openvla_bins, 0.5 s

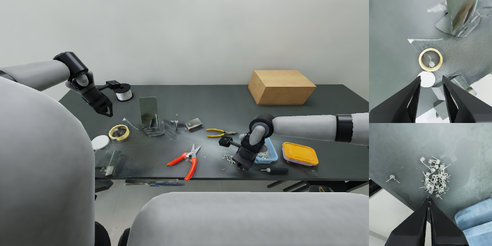R 232 177 586, 1 70 72, 65 -55 53, 5. L -336 -46 612, 12 58 80, 76 47 -45, 41. Base. Camera 561, -1 -69 -72

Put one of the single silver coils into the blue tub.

129 99 102 127 116 117 4 128 128 128 128 128 128 120 128 128 128
